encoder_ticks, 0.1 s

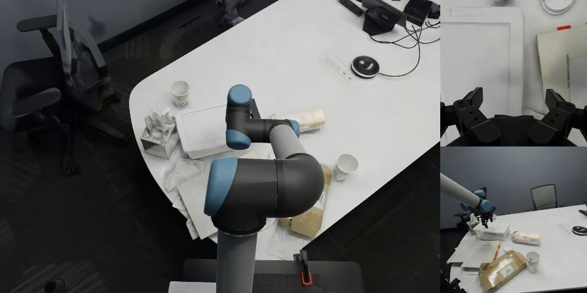R joints -183 -53 97 -140 -88 72, 673 108 188, 11 3 -99, -96 -25 -12, 85. Camera 31 171 1310, 46 -1 -89, -1 -100 0
-33,1439,3146,459,1048,2873,85

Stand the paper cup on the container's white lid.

-34,1438,3146,458,1049,2873,85
